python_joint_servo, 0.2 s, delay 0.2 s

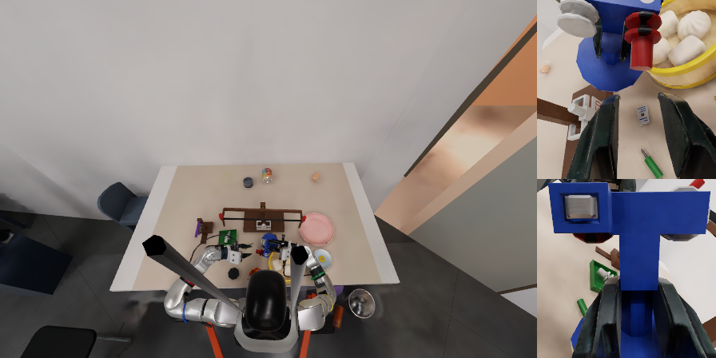R joints -35 -35 24 2 18 -27 51, 278 17 162, 15 99 -2, 74 -10 67, 20. L joints -13 85 -9 -23 -39 -17 -46, 239 91 172, 26 -87 -42, -82 3 -57, 27. Camera -71 -6 1077, 63 2 -78, 3 -100 0
right.servo_j([-0.610, -0.604, 0.422, 0.028, 0.310, -0.465, 0.897])
right.gripper.move(0.020)
left.servo_j([-0.225, 1.477, -0.158, -0.405, -0.672, -0.290, -0.800])
left.gripper.move(0.027)

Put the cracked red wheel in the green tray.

right.servo_j([-0.612, -0.604, 0.421, 0.034, 0.329, -0.464, 0.901])
right.gripper.move(0.000)
left.servo_j([-0.262, 1.459, -0.113, -0.423, -0.659, -0.294, -0.842])
left.gripper.move(0.028)
